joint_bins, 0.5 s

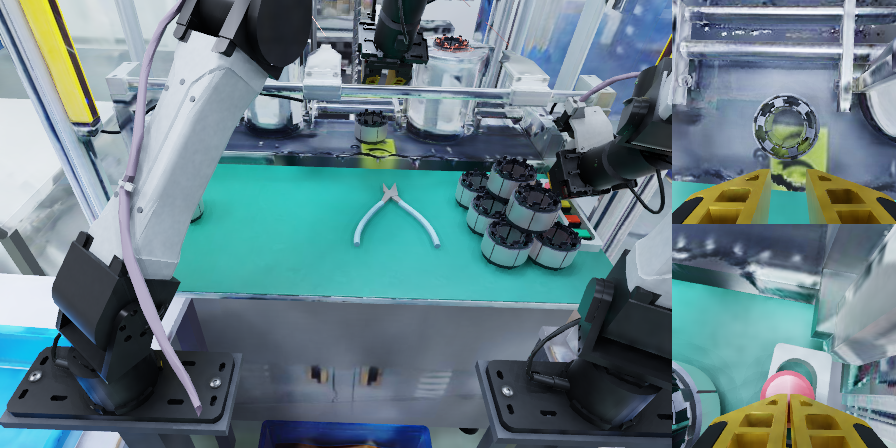R joints -24 89 33 5 -19 -28, 341 -322 14, 68 6 -73, 16 -98 7, 0. L joints -36 134 132 -67 -20 -35, 464 -37 118, 47 9 -88, 6 -100 -6, 17. Camera -208 29 376, 77 0 -64, 2 -100 2

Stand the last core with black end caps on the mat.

128 128 128 128 128 128 0 128 128 128 128 128 128 191
